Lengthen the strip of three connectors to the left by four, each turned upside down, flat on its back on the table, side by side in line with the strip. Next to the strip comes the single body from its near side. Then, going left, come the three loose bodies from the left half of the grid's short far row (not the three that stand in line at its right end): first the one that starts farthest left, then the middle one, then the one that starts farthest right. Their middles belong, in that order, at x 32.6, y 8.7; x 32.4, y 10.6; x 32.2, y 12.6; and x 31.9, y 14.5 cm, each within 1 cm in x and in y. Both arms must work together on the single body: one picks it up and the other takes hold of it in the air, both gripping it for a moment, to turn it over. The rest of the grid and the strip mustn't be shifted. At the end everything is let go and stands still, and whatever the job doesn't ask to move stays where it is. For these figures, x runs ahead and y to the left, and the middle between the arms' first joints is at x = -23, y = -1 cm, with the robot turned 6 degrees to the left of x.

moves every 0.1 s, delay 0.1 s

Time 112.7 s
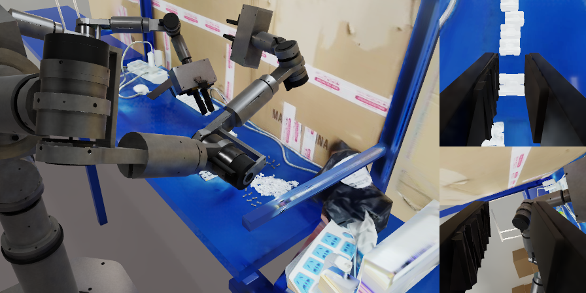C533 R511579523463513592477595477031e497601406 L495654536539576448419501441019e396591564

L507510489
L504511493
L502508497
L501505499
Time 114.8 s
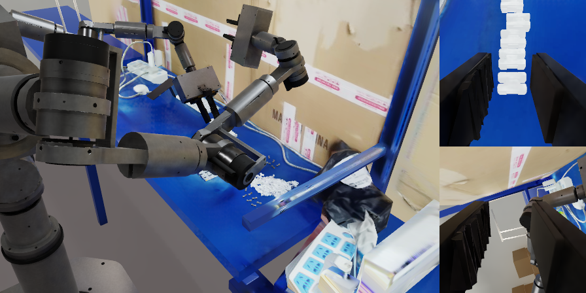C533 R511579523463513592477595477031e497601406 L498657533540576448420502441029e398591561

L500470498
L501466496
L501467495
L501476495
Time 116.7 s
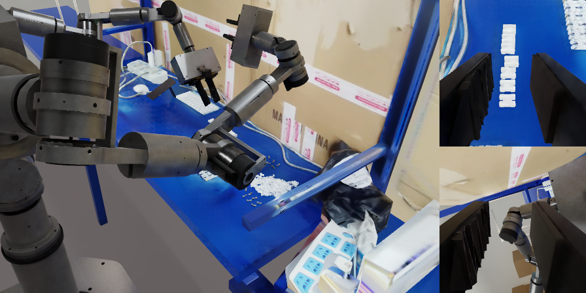C533 R511579523463513592477595477031e497601406 L498640530540576448420502441029e397587566

done
